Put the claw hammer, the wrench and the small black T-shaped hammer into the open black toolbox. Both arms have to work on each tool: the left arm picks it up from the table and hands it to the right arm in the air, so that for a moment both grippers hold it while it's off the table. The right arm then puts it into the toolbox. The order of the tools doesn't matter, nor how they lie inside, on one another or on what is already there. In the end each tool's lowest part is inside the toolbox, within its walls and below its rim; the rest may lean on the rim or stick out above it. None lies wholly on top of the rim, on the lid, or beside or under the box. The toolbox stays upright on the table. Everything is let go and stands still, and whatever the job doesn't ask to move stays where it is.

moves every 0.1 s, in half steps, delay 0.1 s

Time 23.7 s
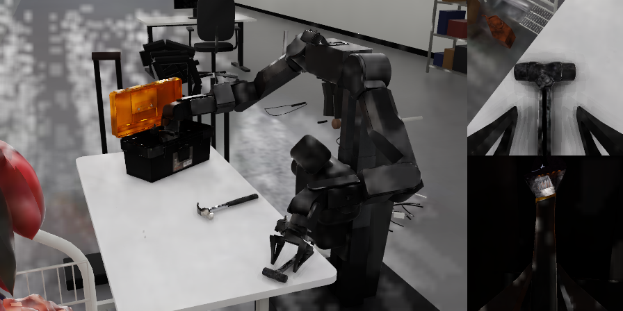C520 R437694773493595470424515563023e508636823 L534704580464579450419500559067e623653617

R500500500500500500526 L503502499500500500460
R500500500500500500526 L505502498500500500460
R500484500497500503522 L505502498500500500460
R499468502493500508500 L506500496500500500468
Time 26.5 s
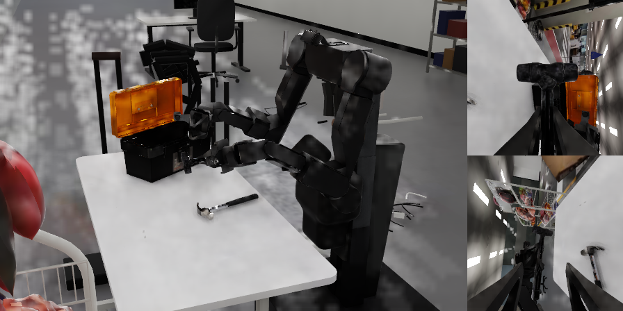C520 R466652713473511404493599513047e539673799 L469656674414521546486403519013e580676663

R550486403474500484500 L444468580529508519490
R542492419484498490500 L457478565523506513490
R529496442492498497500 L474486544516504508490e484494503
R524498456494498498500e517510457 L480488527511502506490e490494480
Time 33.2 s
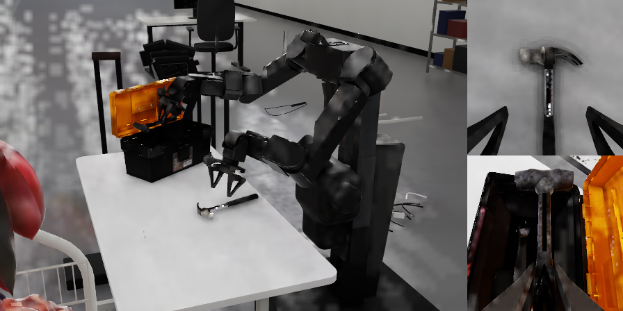C520 R428662778452576455421486560021e518631838 L490691677470593478440499580089e548647639

hold
hold
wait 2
R499522502506502494490 L493508495500500500477
R499544502512504490490 L484516490500500500477
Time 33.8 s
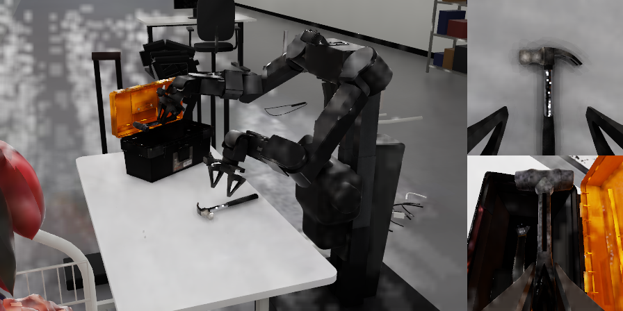C520 R428662779452576456421485560021e518631838 L489690676469592477440500580083e548647639

R499576496519506483490 L479532488503496497488
R501596490523506478490 L483552488504496495500e522536521
R502606475521502476490 L490564488505494493500
R502606477521502478490 L491560484504494495500
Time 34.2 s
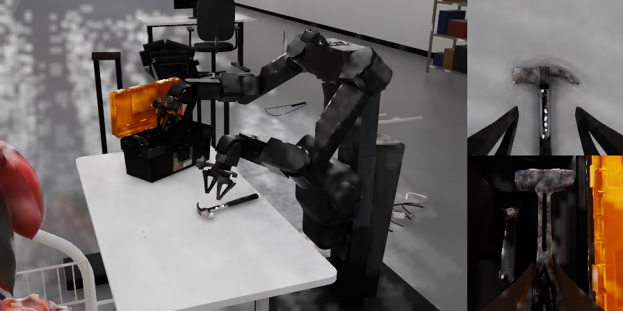C520 R427675782459587472423483561021e515632834 L482694673467592476441500581064e550650641

R499588485515504482490 L497556490504496495500
R501574485509504486490 L506554496504496495500
R501552485507502492490 L509542499504496495500
R502538484505500493490 L512532502506496496500
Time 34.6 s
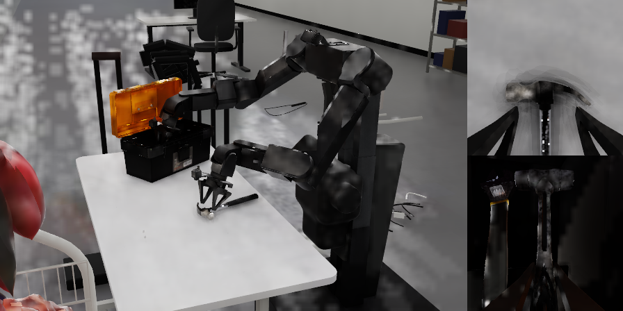C520 R427690782468593484423484562021e510635827 L479702670468591475440500580064e553655645

R500520481 L509520503
R502510482 L513516507
R504506484 L513514507
R504506484 L512514508
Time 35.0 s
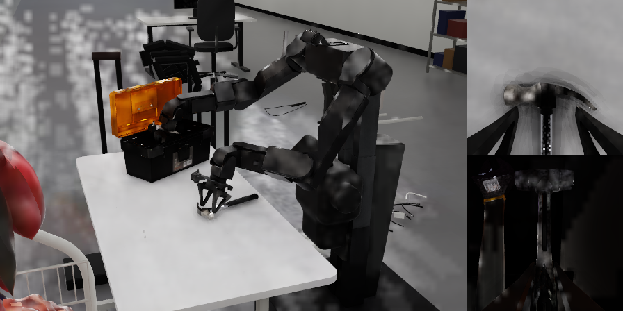C520 R427693782470594485423485562021e509635825 L479703670468592476439500580064e553656645

R504506484 L510514508
R504506484 L512514508
R504506484 L511512506
R502504488 L506506502
R502502494
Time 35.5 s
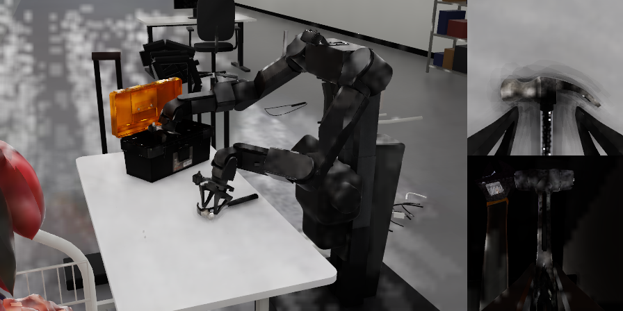C520 R427694780470594485422485561021e509636824 L480705671469592477439500579064e554657646

hold
hold
hold
R501502498500500500528 L500500500500500500460
R501502498498500499528 L501500498500500500460
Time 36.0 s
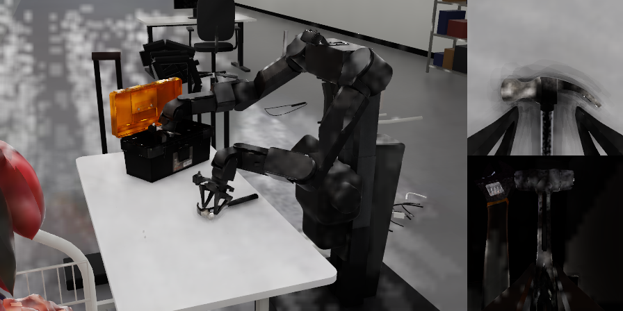C520 R427694780470594484422485561022e509636824 L480705671469592477439499579058e554657646

R504482499495498502524 L501500498500500500460
R506462500491498507506 L501500498500500500470
R510422501482496515500 L501500498500500500484
R511392510475496521500 L501500498500500500485
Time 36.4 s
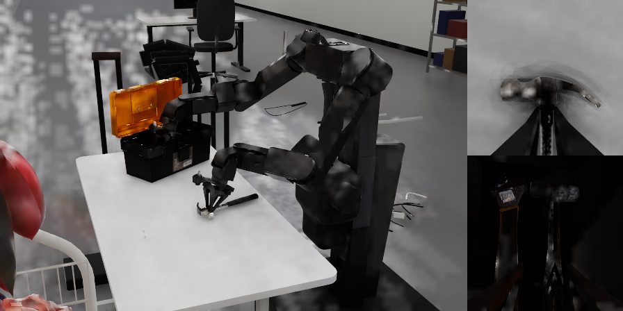C520 R429691776469593479421487560047e510636826 L480705671469592477439499579016e554657646

R508360518472498526500 L501484498500500500485
R515348505467496526500 L501466498
R529376468458502510500 L490434499510504508490
R540406442451508493500e527530503 L477404494517508519490
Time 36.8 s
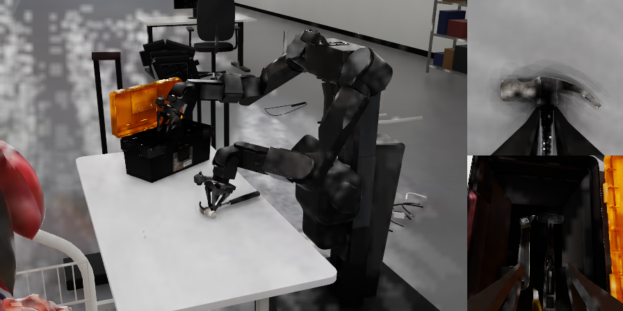C520 R431667776458581458423492563047e517634835 L483704674472594481439498579016e554657645

R545450423452508479500e517550476 L462388480530506530490
R546474402449508471500 L458392462535502534490
R546484402454508469500 L469414461538498531490
R546482408454510469500 L481436476541502527490
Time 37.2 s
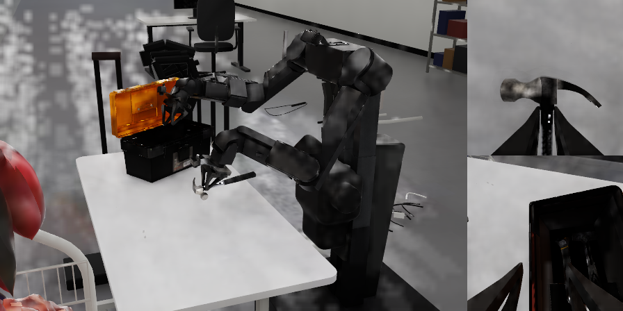C520 R439658761467570436431528567047e520642831 L475686678457590508447468579016e558657642

R545478410453510470500 L487448478540502525490
R545480410451510470500 L480438478539500527490
R547482411452510468500 L476430483539502529490
R544480412452510468500 L474428489540502529490
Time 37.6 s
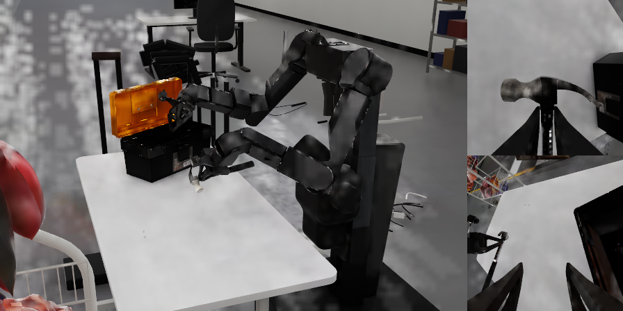C520 R447656742475553419449564557047e523654820 L473678678445575537458437565016e567664643

R544478412451510470500 L472428501543504528490
R544478414451512470500 L474434514546506527490
R546478414452512468500 L471440515544506524490
R546478414452510468500 L471444509544504524490
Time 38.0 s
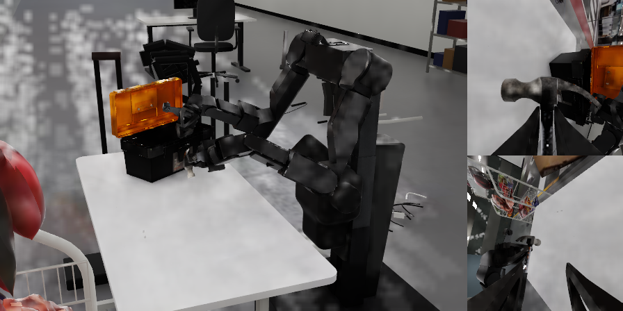C520 R456653721477527406477592532047e531667802 L468663680435543562478411539016e570668649

R547478404454510469500 L471444515544504524490e484514556
R548482396454512469500 L470446525545506523490
R548486402467508480500e558536391 L470454542540506519490
R539492421481504487500e544520418 L471466545529504515490
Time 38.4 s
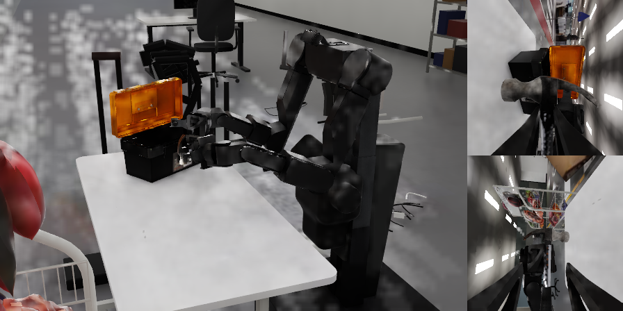C520 R466651699474504404498600504047e539676783 L463654685433512573493401510016e569671659

R519494452491504495500 L479474541519504511490
R515498469 L482480534512502508490e487496508
R510502484 L489484517507500505490e492494493
R506504494 L497494509
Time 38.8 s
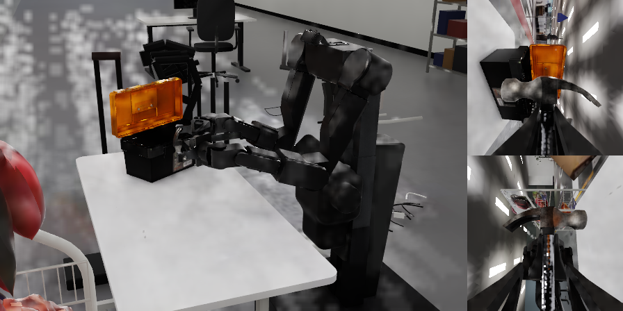C520 R468650693472501404501600500048e544678774 L460651691433499574499400498016e567672664

R501504503 L499494497495502502490
R501504504 L498494495495502502490
R501504504 L498492495
R501504503 L498492495
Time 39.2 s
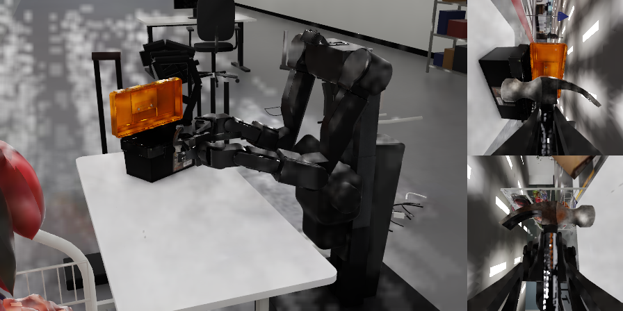C520 R468650692472500404501600500048e544678773 L460651692433499575498400498016e566671664

R501504503 L497490497
L498488495
L496488492
L498492493
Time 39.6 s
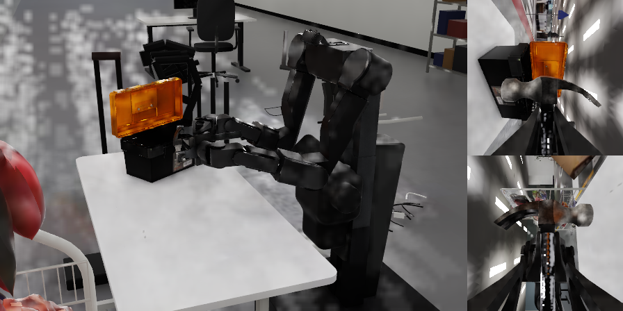C520 R468650692472501404501600500048e544678773 L459651693434499575499400498016e566671664

L500498494
L502502494
L500500494
L501500496
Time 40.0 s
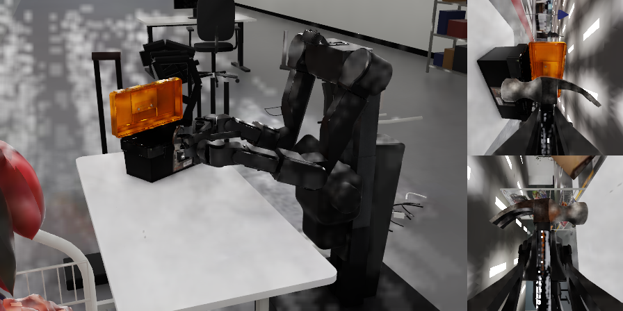C520 R468650692472501404501600500048e544678773 L459650692434500575499400499016e565671663

hold
hold
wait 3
R500500500498500499460
R500500500498500499460
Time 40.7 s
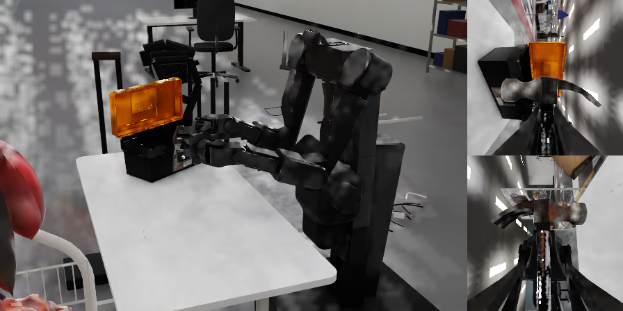C520 R468650692472501404501600500040e544678773 L459650692434500575500400499016e566671663

R499500502498500499467
R499500502498500499488
R497502501501500498488
R499502502501500498488
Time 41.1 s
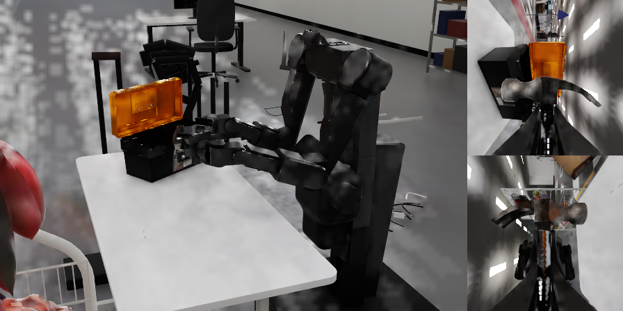C520 R468650692472500404501600500013e545678773 L459650692434500575499400499016e566671663

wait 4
L501500498500500500540
L501500496500500500540
L503502492500500500537
R498492499 L501508490501498498517
R488490521502498507490e476492536 L504510484e510498472
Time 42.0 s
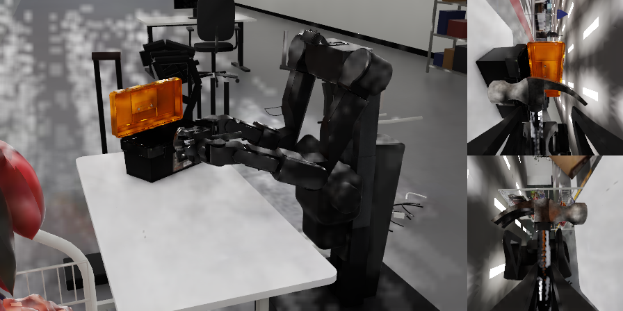C520 R469652692472502404503600501013e545678775 L460649692434499575501400500057e566671662

R480492544507498509490e469488557 L507510486499500496500e512498466
R463500580525496520490 L517520470491500495500
R458498593531492526490 L521512465495498496500
R451492601538492535490 L529512455493496495500
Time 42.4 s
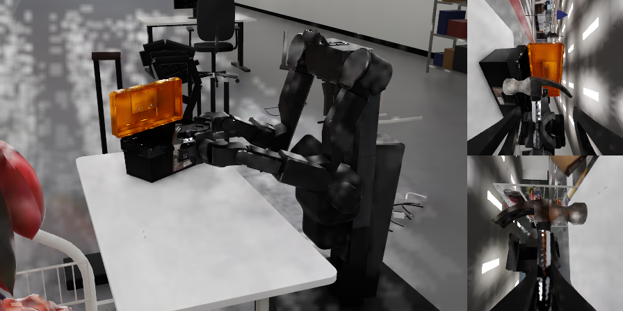C520 R466653701476508403496599509013e539675785 L461648688434500575502400501059e568670657

R450496599544490537490 L532518446490496492500
R450502597545490535490 L539524439486494491500
R452508593545490535490e457446578 L541530440484492490500
R452510593545490533490e464444572 L542528443484492490500
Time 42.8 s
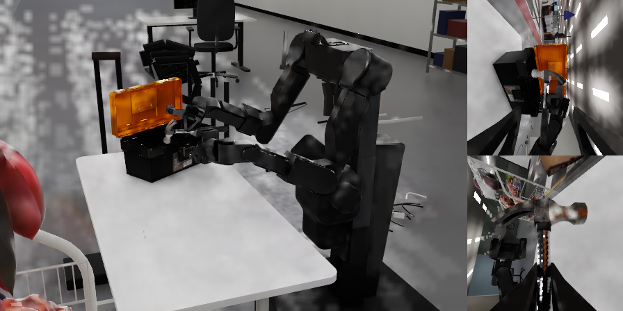C520 R457653721479531407469588536013e529666805 L467647678433508574500401510059e572669649

R449506594544492533490 L541526445483490489500
R447506600547492534490 L542524443481490489500
R447506600545492533490 L543524445480492491500
R448508598545490533490 L541524445480492491500
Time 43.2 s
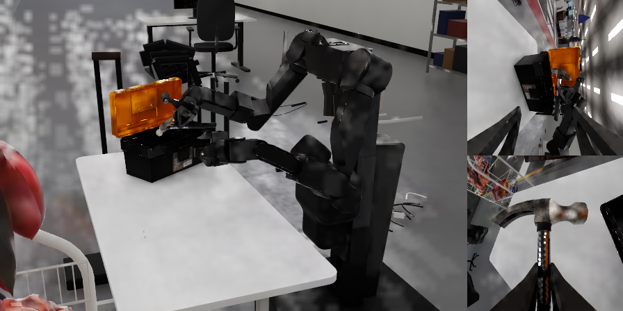C520 R450655739477553418445562556013e523654819 L474648668430521568495403524059e579668641

R447510600546492531490 L543526445481492489500
R437514605546494531490 L542526447481492489500
R430518607544492533490 L542528447481492489500
R431520592535496525490 L537526456484494490500
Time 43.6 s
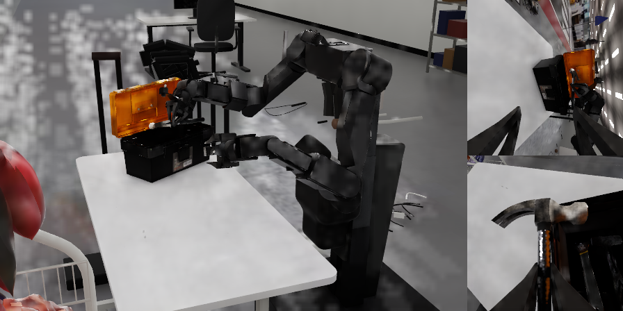C520 R439658759467571438425521563013e519642830 L482649657427535559490409540059e586665632

R436522579529500519490 L532526463486494491500
R453516555521500514490 L524526475493494491500
R464510540514502509490 L519524481496496492500
R478500526507502505490 L514524490498498493500
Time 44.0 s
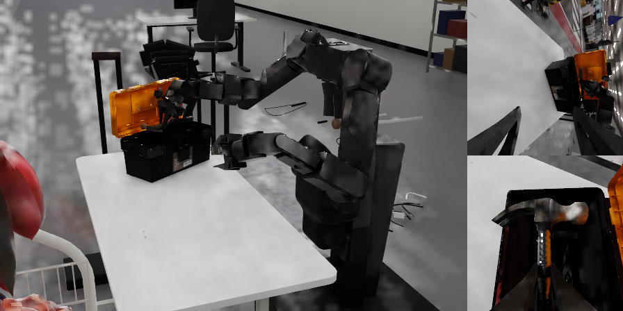C520 R430663769461576449423503563013e516636832 L485650652427540555487413547059e590663628

R485492518 L510524491500498494500
R489490513 L508524494502498494500e507510509
R490488511 L508524496503496492500
R492490510 L505522498505496493500
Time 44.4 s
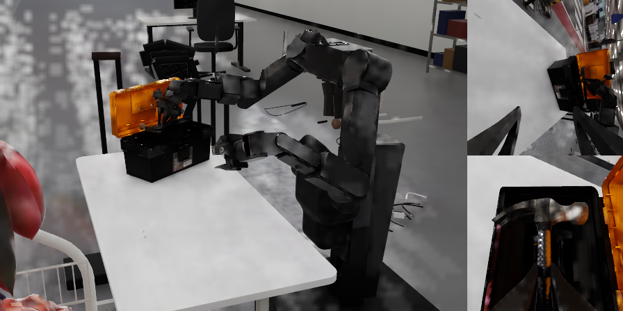C520 R429663770461577449422502563013e515635832 L486650651427542554486414549059e590663628

R492490510 L504520501504498495500
R495492509 L502516501
R496494505 L499510502
R497498501 L499504502
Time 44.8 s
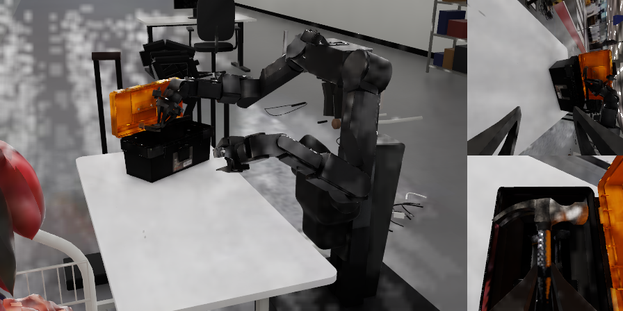C520 R429662771460577450423502564013e515635833 L487652650428543554484414548059e591663628

L499504502
L499504502
L499502504
hold
L499500504
L499500504
hold
L497500503
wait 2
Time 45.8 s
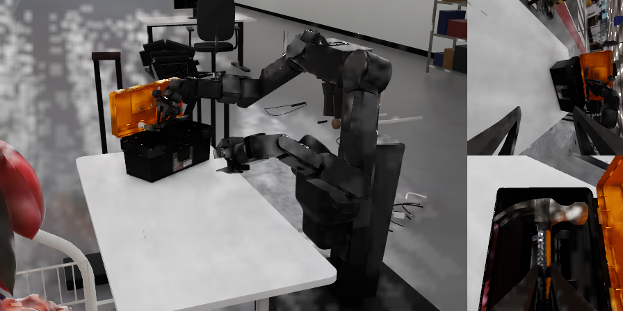C520 R429662771460577450423502564013e515635833 L487652650428543554483414548059e592663628

hold
hold
R500520500506500496490
R498540499512500491490
R499572496520500486490
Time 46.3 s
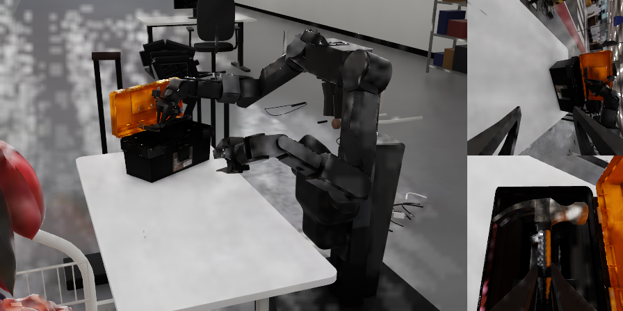C520 R428664772461578452423501564013e515635832 L487653650428543554483413547059e591663628

R500592494522500480490
R504604478518498479490
R502604477518498481490
R501586485512498485490
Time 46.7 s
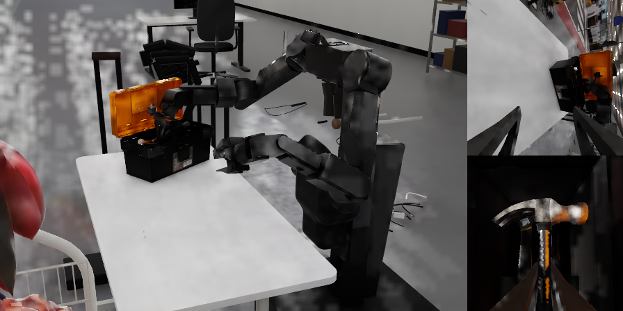C520 R427682773471590467424499565013e510635826 L487653650428543554483413547059e591663628

R501568490508500488490
R503548492507500492490
R503532486
R503516486
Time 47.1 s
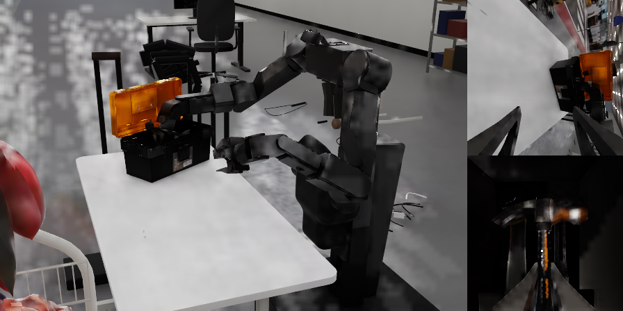C520 R427692774475592471425500566013e508637822 L487653650428543554483413547059e591663628

R504510484
R504506484
R504506482
R506506483
R505506485
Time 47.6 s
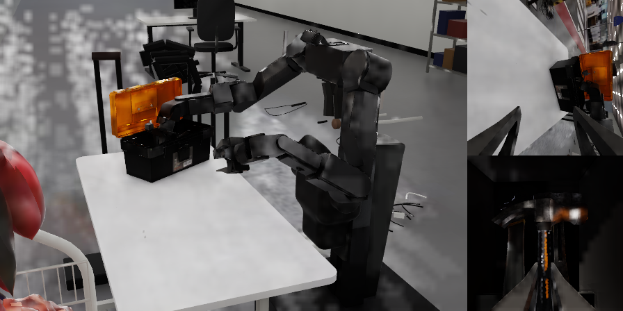C520 R427692773475592471424500565013e507637821 L487653650428543554483413547059e591663628

R505506487
R504504495
hold
hold
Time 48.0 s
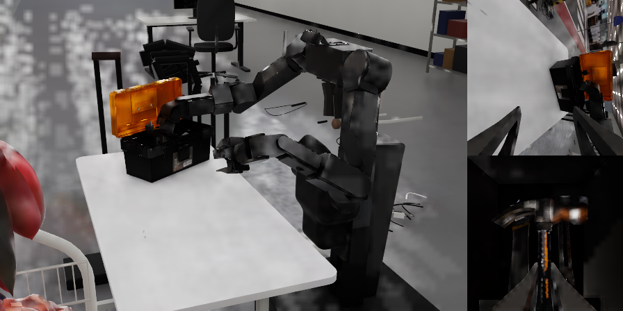C520 R427693772476592470424501565013e507637821 L487653650428543554483413547059e591663628

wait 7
R500502500503500499522
R500502500503500499522
R499498497500500500518
hold
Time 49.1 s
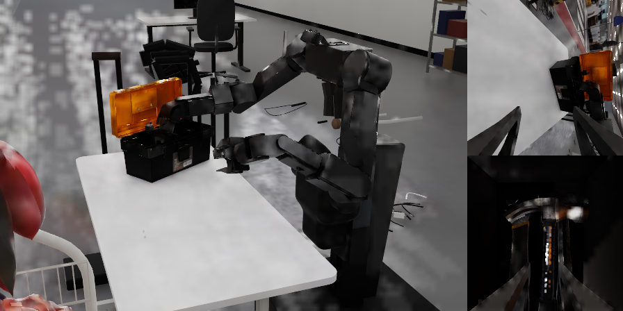C520 R427693772476593471424500565032e507637821 L487653650428543554483413547059e591663628

hold
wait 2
R501484498497500503500
R503468499494500506500
R506436502488500510500
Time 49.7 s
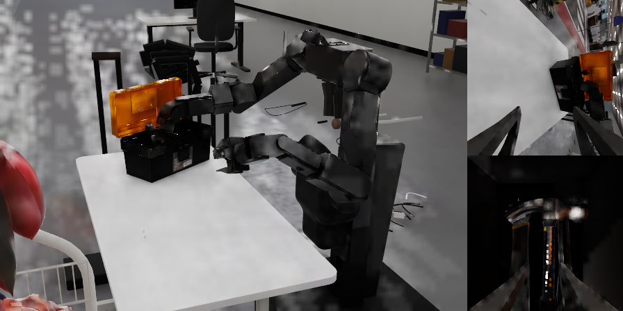C520 R427692771475592470423500564033e508637821 L487653650428543554483413547059e591663628

R507418509483500513500
R504392525481502519500
R504376525479502522500
R507390517482500519500
